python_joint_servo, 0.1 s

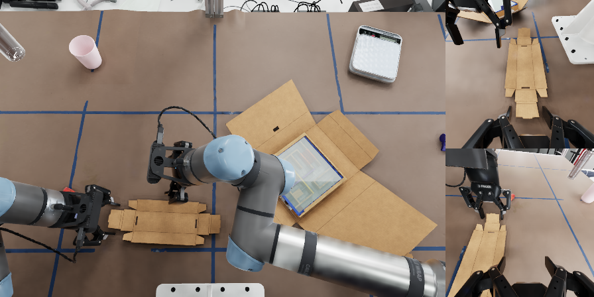R joints 21 -45 78 -49 102 -5, 382 109 67, 12 49 -86, 99 -6 10, 88. L joints -23 -94 -100 -146 -111 12, 278 255 19, -3 -42 -91, -100 6 0, 70. Camera 189 -20 792, 35 -1 -94, -1 -100 1
right.servo_j([0.366, -0.777, 1.354, -0.856, 1.787, -0.088])
right.gripper.move(0.088)
left.servo_j([-0.396, -1.638, -1.741, -2.545, -1.933, 0.206])
left.gripper.move(0.070)

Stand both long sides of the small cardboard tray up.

left.gripper.move(0.066)
